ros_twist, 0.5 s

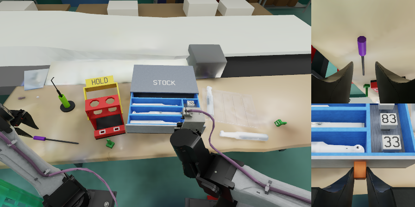R 232 -93 110, 93 7 -36, 7 -100 0, 18. L 214 491 56, 0 -12 -99, 100 -5 1, 35. Camera -69 -6 628, 64 3 -77, 7 -100 2

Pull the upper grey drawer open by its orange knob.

right_twist: {linear: {x: 0.000, y: 0.001, z: 0.000}, angular: {x: 0.00, y: 0.00, z: 0.00}}
right_gripper: {position: 0.000}
left_twist: {linear: {x: 0.000, y: 0.000, z: 0.000}, angular: {x: 0.00, y: 0.00, z: 0.00}}
left_gripper: {position: 0.036}
